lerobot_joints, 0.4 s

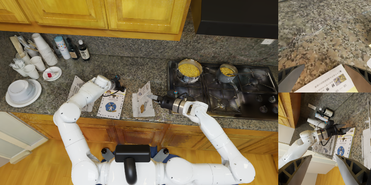R joints -14 -3 24 -122 163 36 -11, 426 -89 270, 46 84 -29, 20 -41 -89, 44. L joints 160 61 -134 -67 -110 27 -13, 662 119 39, 49 -38 -78, -61 -79 0, 77. Camera -90 -17 1146, 53 -1 -85, 1 -100 1
{"right_j1.pos": -13.6, "right_j2.pos": -2.9, "right_j3.pos": 23.9, "right_j4.pos": -121.6, "right_j5.pos": 162.8, "right_j6.pos": 36.1, "right_j7.pos": -11.5, "right_grip.pos": 56, "left_j1.pos": 160.1, "left_j2.pos": 61.3, "left_j3.pos": -133.7, "left_j4.pos": -66.9, "left_j5.pos": -110.2, "left_j6.pos": 26.5, "left_j7.pos": -13.1, "left_grip.pos": 99}

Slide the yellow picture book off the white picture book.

{"right_j1.pos": -13.6, "right_j2.pos": -2.9, "right_j3.pos": 23.9, "right_j4.pos": -121.6, "right_j5.pos": 162.8, "right_j6.pos": 36.1, "right_j7.pos": -11.5, "right_grip.pos": 57, "left_j1.pos": 161.7, "left_j2.pos": 64.4, "left_j3.pos": -132.2, "left_j4.pos": -61.0, "left_j5.pos": -111.6, "left_j6.pos": 26.3, "left_j7.pos": -16.0, "left_grip.pos": 100}
